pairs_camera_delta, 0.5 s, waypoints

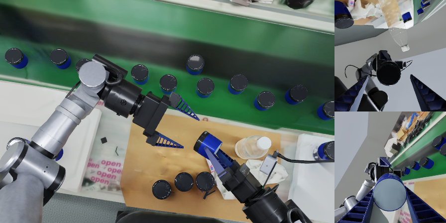R 112 93 783, -59 -78 21, 38 -4 92, 58. L 55 55 805, 88 46 10, 47 -86 -22, 85. Camera 1023, 0 -21 -98

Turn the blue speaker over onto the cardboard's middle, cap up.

R: position x=+0 y=+0 z=+0 grip=-14 | L: position x=+40 y=+28 z=-15 rotation rx=+0.1 ry=+0.1 rz=+0.2 grip=+2
